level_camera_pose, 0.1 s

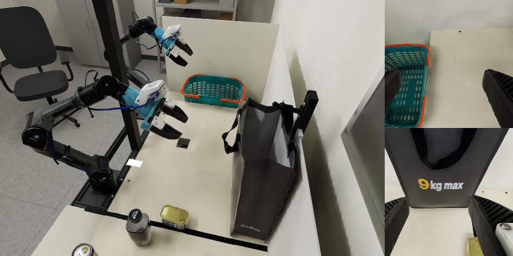R -37 471 536, 86 47 -22, -21 -8 -97, 70. L -24 490 1066, 77 61 -19, -26 3 -97, 92. Camera 825, 0 67 75, 100 0 0
R491618384586547478479492403070 L494623516577561481474503403092

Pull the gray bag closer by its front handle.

R502613387590537477479491403063
